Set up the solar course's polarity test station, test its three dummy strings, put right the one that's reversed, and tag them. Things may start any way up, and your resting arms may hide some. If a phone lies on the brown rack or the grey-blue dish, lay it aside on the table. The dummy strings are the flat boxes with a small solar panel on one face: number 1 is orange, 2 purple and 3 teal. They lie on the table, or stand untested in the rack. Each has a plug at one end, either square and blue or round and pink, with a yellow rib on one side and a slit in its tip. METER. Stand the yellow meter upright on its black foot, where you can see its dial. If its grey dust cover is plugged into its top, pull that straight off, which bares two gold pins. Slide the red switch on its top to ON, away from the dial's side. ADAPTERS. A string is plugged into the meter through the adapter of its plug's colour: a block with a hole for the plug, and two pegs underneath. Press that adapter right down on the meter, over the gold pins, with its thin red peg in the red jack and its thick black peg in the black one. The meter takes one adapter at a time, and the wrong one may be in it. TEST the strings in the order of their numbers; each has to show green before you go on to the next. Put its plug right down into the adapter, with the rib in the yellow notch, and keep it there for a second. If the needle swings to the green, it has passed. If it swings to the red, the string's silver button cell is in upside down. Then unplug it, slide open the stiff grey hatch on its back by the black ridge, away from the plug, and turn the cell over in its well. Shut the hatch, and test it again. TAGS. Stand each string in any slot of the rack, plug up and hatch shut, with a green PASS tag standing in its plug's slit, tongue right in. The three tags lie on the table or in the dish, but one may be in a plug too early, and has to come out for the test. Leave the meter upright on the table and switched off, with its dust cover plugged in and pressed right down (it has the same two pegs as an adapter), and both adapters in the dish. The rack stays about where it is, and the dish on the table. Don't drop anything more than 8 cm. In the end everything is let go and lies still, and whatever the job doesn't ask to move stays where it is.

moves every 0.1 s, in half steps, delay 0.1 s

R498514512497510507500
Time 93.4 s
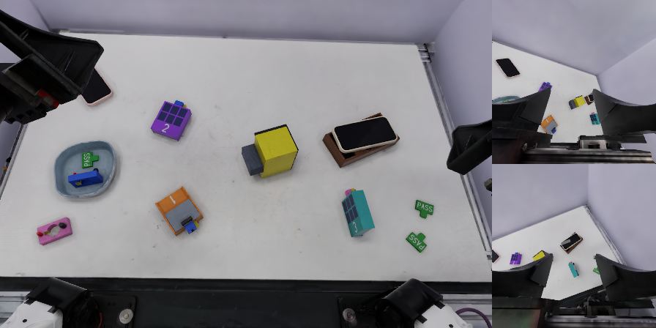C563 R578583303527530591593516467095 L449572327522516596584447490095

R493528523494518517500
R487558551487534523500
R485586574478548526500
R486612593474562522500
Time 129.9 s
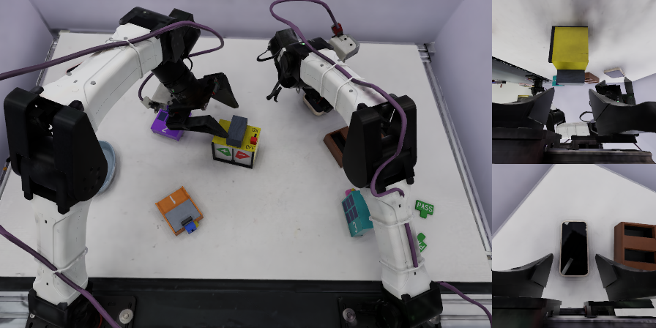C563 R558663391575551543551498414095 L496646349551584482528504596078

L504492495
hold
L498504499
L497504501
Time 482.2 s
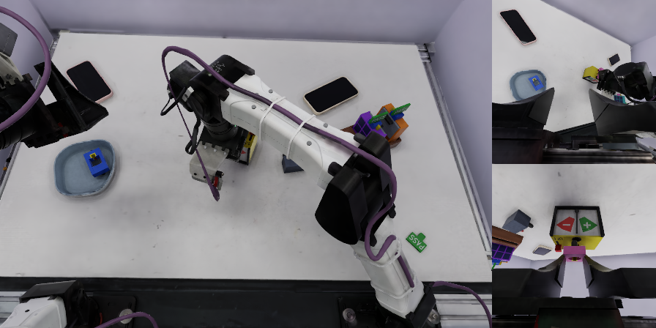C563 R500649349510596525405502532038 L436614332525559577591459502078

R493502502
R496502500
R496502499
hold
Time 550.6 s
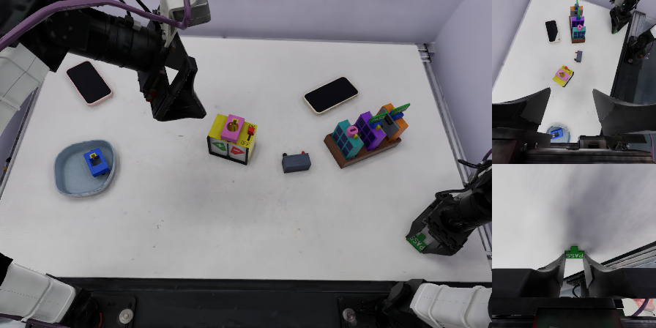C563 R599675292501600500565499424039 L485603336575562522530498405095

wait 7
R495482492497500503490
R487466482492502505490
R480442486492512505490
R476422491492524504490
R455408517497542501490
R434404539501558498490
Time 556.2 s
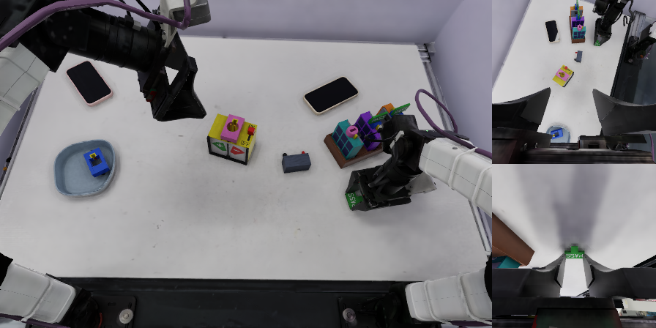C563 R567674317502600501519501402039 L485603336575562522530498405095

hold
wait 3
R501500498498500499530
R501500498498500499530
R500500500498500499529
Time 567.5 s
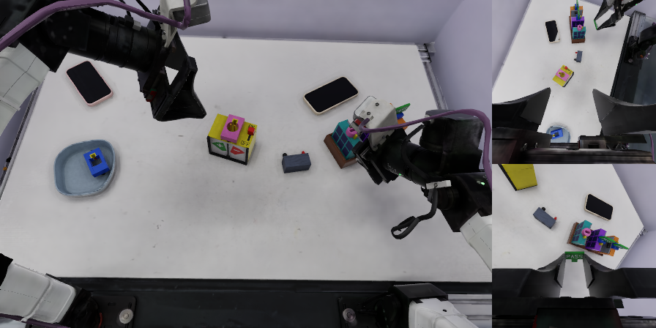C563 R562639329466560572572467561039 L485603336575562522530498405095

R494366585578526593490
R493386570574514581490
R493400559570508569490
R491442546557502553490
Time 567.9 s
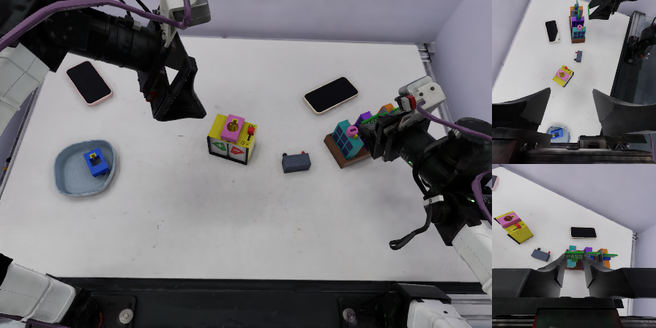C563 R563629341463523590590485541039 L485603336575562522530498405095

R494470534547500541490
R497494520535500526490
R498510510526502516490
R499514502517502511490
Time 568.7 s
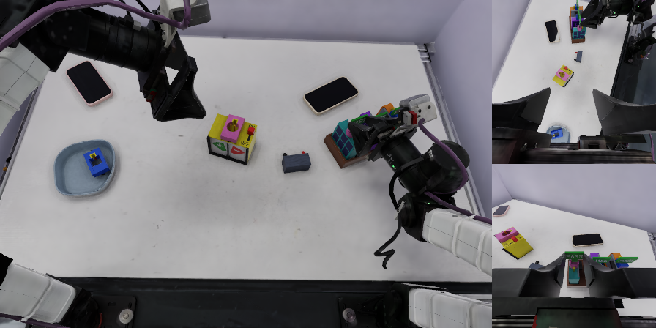C563 R562640348461506592592499539039 L485603336575562522530498405095

R500480494511502504490
R500482494509502505490
R500484494509502505490
R500484494507502505490
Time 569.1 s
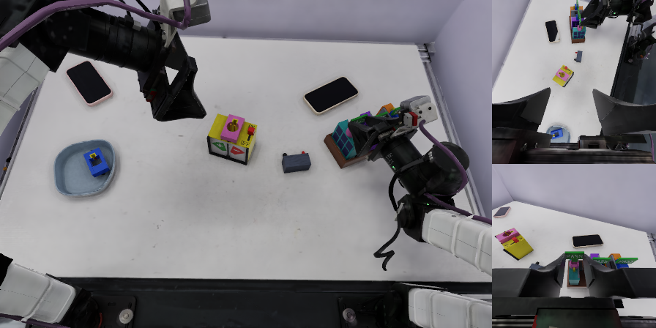C563 R562639347461505592592499539039 L485603336575562522530498405095

R501486496507502503490
R503486499506502500490
R502488501
R502492501
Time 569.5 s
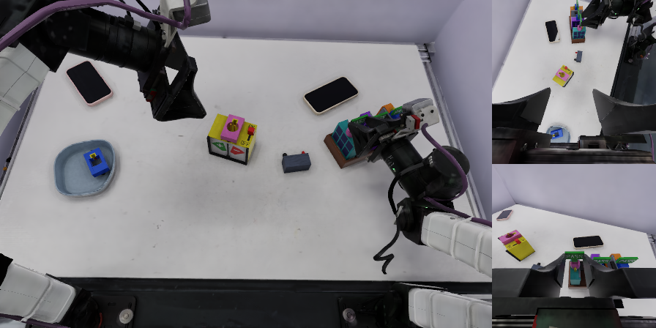C563 R561638347461502592592499539039 L485603336575562522530498405095

R502496501
hold
hold
hold
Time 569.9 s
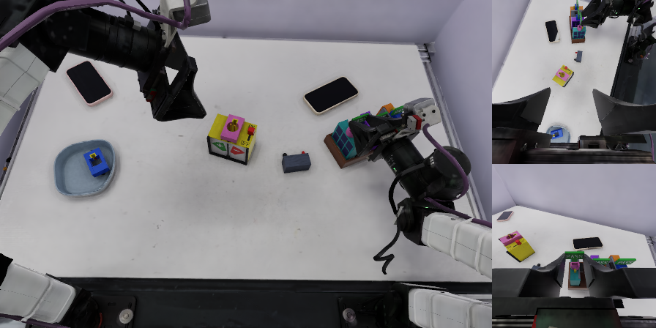C563 R562637347461500592592499539039 L485603336575562522530498405095

hold
R502500501499498504490
R502500501501496509490
R504508500498498510490
R502518501497498507490
R496522499493496506490
R494518498494496504490
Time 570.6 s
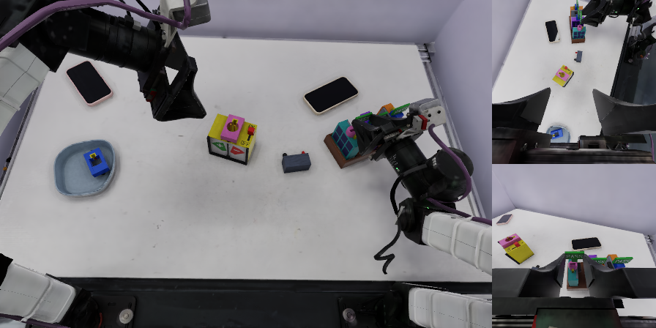C563 R563637347463499593593501537039 L485603336575562522530498405095

R494510498497496503490
R494510498497496501490
R494510498
R494510498497496501490
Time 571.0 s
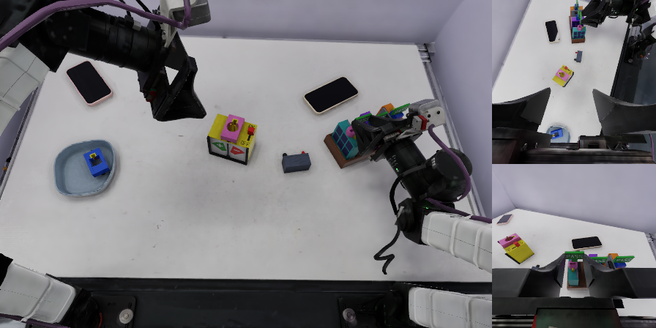C563 R563637347463499593593502537039 L485603336575562522530498405095

R494510498497496501490
R496508499
R498504499
hold
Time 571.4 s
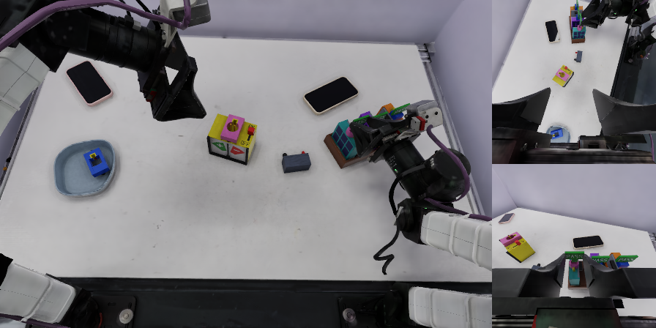C563 R563639347461500592592503539039 L485603336575562522530498405095

hold
hold
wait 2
R502502501503500499490
R502502501506500496490
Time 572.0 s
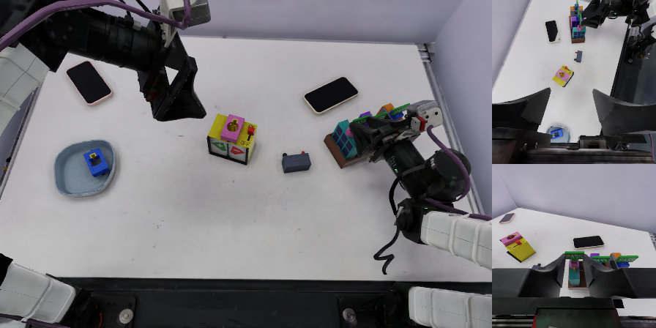C563 R563639347461500592592503539039 L485603336575562522530498405095

R501510498503500497490
R499514497501500496490
R498508499
R498504499
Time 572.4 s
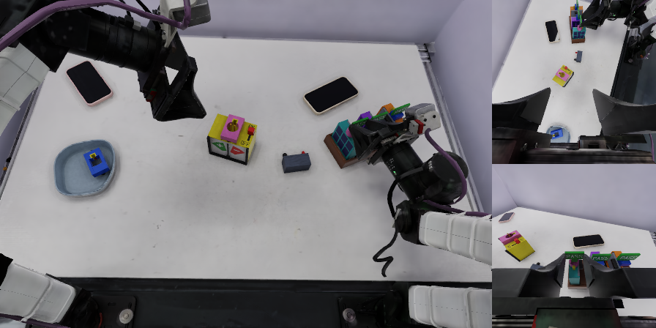C563 R563640347461500592592503539039 L485603336575562522530498405095

hold
hold
hold
hold
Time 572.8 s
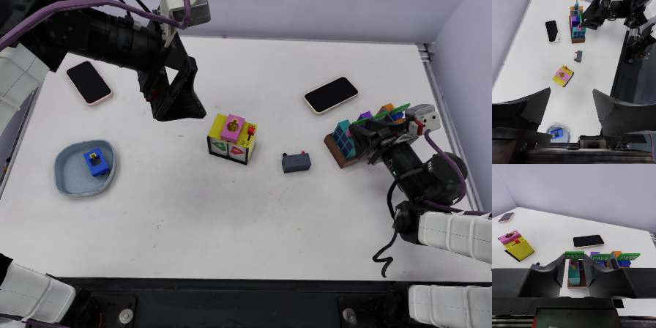C563 R563641347461499592592502539039 L485603336575562522530498405095

hold
hold
hold
hold
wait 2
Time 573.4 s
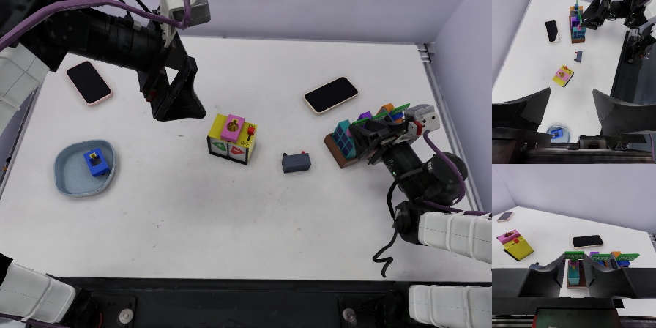C563 R563641347461499592592501539039 L485603336575562522530498405095

hold
R500504500
R499504502501500503490
R499512502
R497520501497500503490
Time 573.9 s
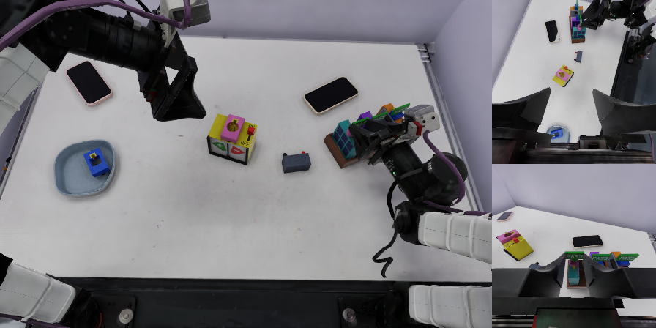C563 R563641347461499592592501539039 L485603336575562522530498405095

R497518501
hold
R499496504
R499496504
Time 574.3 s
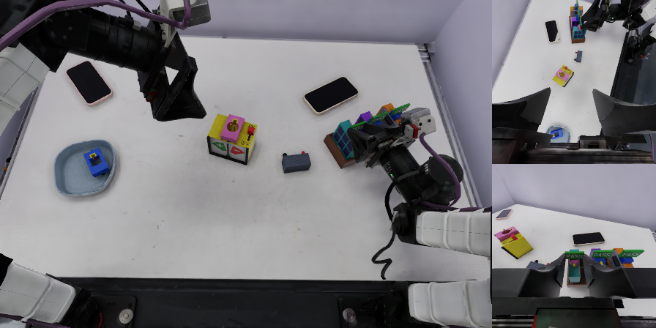C563 R563644347461501592592502539039 L485603336575562522530498405095

R499496504
R499496504
R501496503
R501494503
R501494503
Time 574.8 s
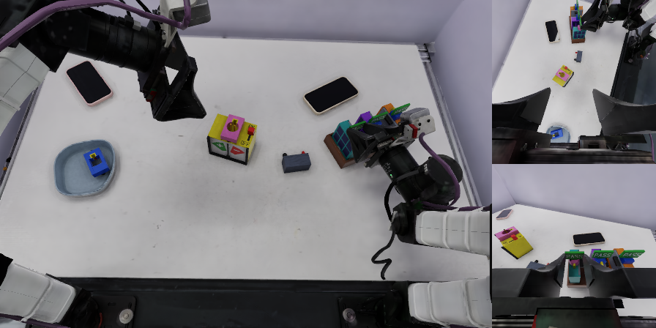C563 R563644347461501592592502539039 L485603336575562522530498405095

R501494503
R501496503
R501496503
R501496503
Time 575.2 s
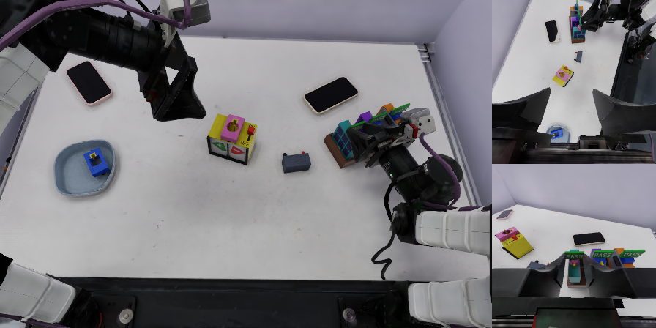C563 R563644347461500592592502539039 L485603336575562522530498405095

L500518500504514508500
R501500503 L499538502507530515500
R501500503503500499514 L509570516508550524490
R501498503503500499514 L519596530507566528490
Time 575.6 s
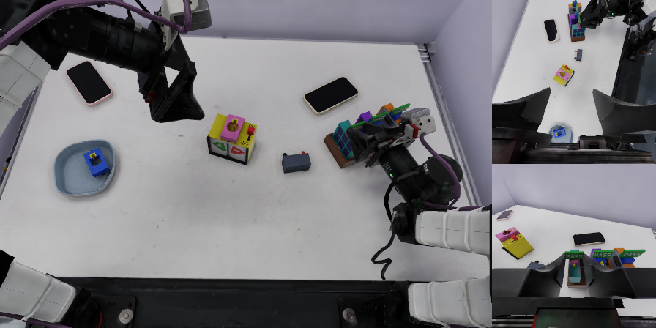C563 R563644347461500592592503539039 L484605336574564520525502403093

R502498501500500500513 L531624544504574525485
R502498501 L540640543502580522492
R500502500 L547636541503572514494
R496508499496498500500 L553624541506564507500
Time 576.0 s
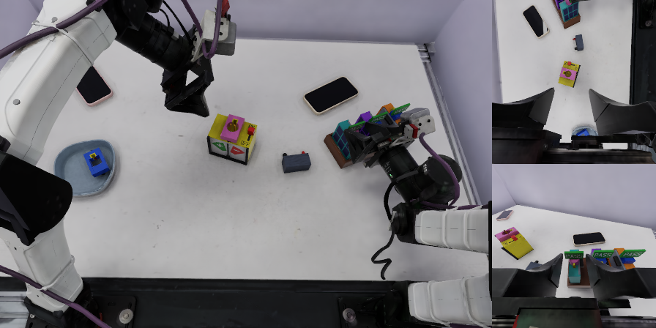C563 R563644347461500592592503539052 L488623347568574500494505400078

R500506487494498500500 L549604523502546501500
R505504476489496500500 L543586510499532497500
R509488465491496501500 L530562488494520498500
R513474454494496500500 L522546481493514497500
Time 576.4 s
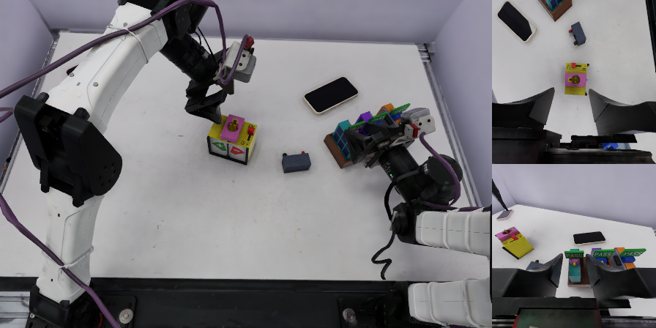C563 R563643346461501592592503539052 L495640353563576487473507404078

R514474456497498501500 L516534480493508497500
R512482462498498499500 L512524485493506497500
R504506474493496502500 L511510489495504496500
R499522480489496502500 L510502491495504496500
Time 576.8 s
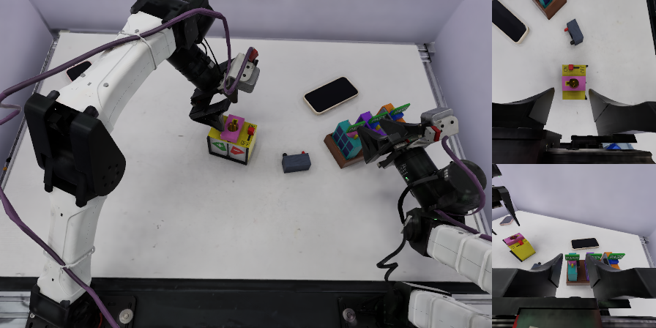C563 R566634342463495593593499537052 L496645352562576484470505405078

R495528485489496502500 L509502488495504496500
R495526485489496502500 L509502488495504496500
R497522486491496501500 L508502490495504496500
R496520488491496501500 L505504491
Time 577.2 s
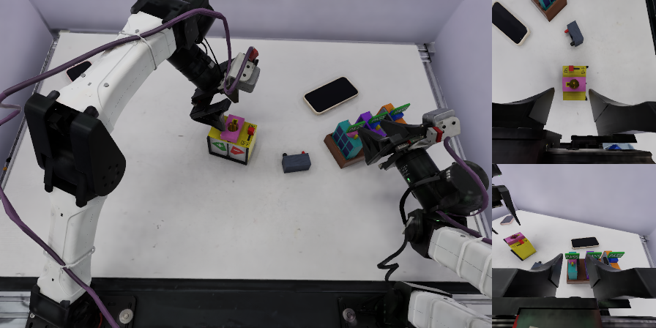C563 R566634341462497593593500538052 L497645352563576484469505405078

R497516490493496502500 L503504493
R498510493 L500506496
R500506496 L499506497
L497506497
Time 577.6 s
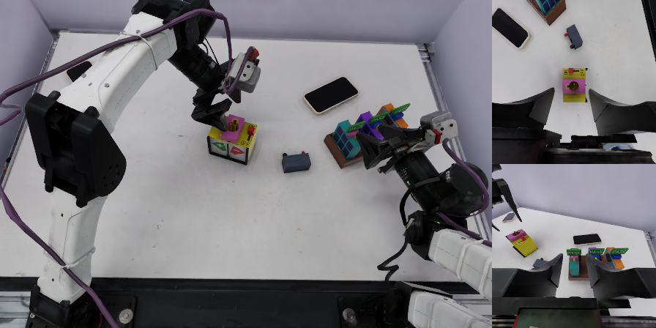C563 R566637340461500592592502539052 L498644351565574483468506405078

L496506499
L498504499
R501496503
R501496503
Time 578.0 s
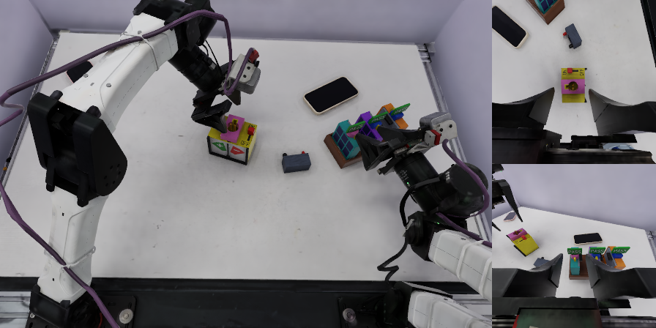C563 R565637340460500592592503540052 L497645351564574482468504405078

R501496503
R502496501
R501496503
R501496503
hold
L505506504503498499500
L510514508505498498500
L512526502
R499496502 L514528497
L516520497505498498500
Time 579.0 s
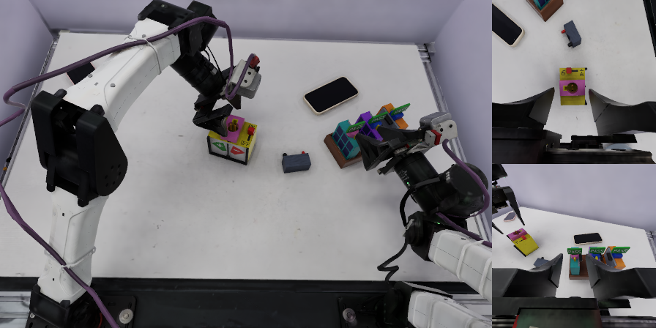C563 R565637340461500592592503539052 L498650350563575480468502405078

L519506501508496496500
L516492502510496495500
L511494498508498496500
L507484498508498496500
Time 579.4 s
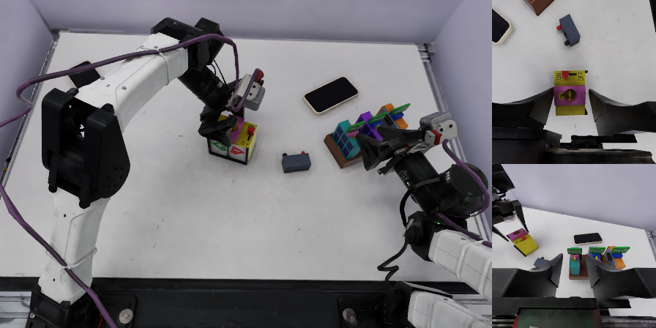C563 R565637340461500592592503539052 L500657348563575478468499405078

L505474504510498495500
L503470503510498495500
L501468503508498496500
L501466503508498496500
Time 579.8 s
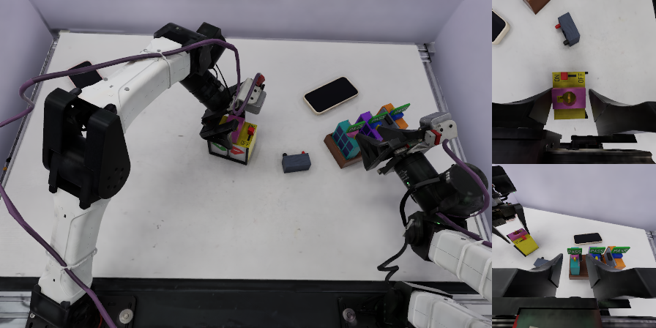C563 R565637340461500592592503539052 L500659348563575478468499405078

L501464503508498496500
L501466503508498496500
L501476503507498498500
L500494500503498499460
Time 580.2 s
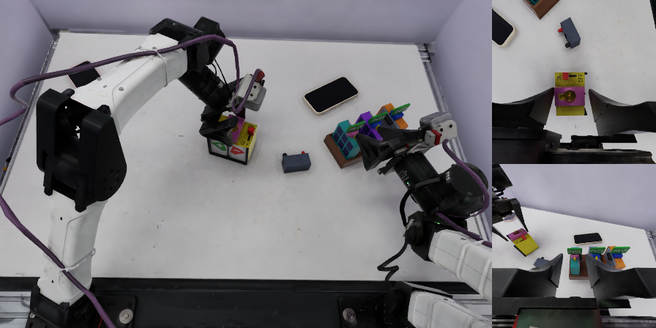C563 R565637340461500592592503539052 L501654348564574481468503405078

L498510499499500502460
L498518499497500503460
L498518499497500503460
L498518499497500503460
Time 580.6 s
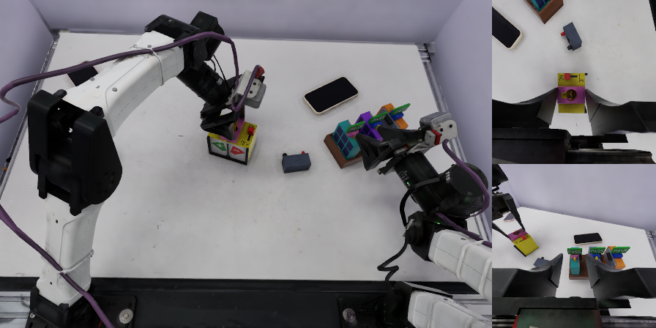C563 R565637340461500592592503539052 L501652348565574483469505405061

L498518499497500503460
L498516499
L498516499
L498516499
L498516499
L498516499
L498516499
L498516499
L498514499
L498514499
L498514499
L498514499
L499514497
L498514499
L498514499
L499514497
L498512499
L498514499
L497508497
L498502495
L498496495
L497490497
L498484495
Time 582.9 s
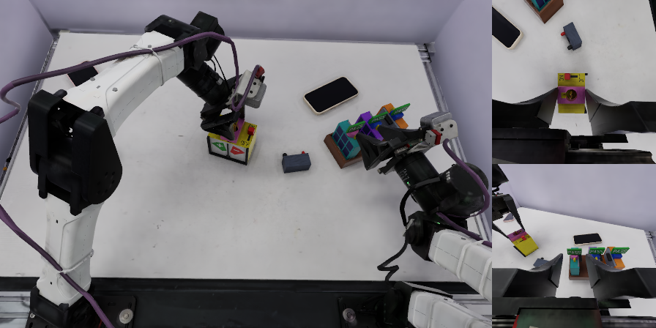C563 R566637340461500592592503539052 L501652348565574483469505405061

L498478495
L496466492497500501490
L495456492
L495444492
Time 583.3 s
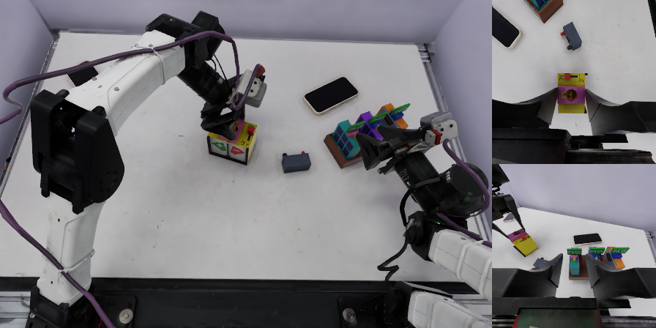C563 R566637340461500592592503539052 L501652348565574482469503405061

L495434490
L498424495505500498490
L502418501508500495490
L501428503508500495490
